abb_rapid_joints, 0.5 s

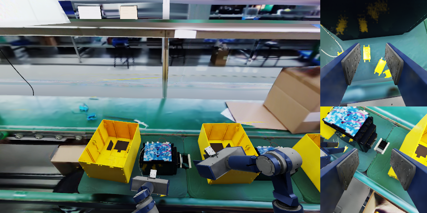R joints -91 87 82 -134 14 98 -13, 458 -177 254, 51 29 -81, 49 -87 0, 49. L joints -81 -111 148 -77 43 68 -55, 457 24 71, 53 -12 -84, -15 -99 4, 37. Torso joints 646. Base. Camera 115 0 854, 76 0 -65, 0 -100 0
T_ROB_R: MoveAbsJ [-91.4,87.0,81.7,-133.9,14.5,97.7,-13.4], vmax, fine, tool0;
T_ROB_R: g_MoveTo 49.2;
T_ROB_L: MoveAbsJ [-81.5,-110.7,147.5,-77.0,43.1,67.9,-55.1], vmax, fine, tool0;
T_ROB_L: g_MoveTo 37.4;
Set_torso [646.0];
Set_base [0.0,0.0,0.0];

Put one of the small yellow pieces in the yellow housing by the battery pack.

T_ROB_R: g_MoveTo 48.2;
T_ROB_L: MoveAbsJ [-86.4,-111.0,147.7,-68.0,40.0,67.8,-60.9], vmax, fine, tool0;
T_ROB_L: g_MoveTo 36.1;
Set_base [-0.1,0.1,0.0];
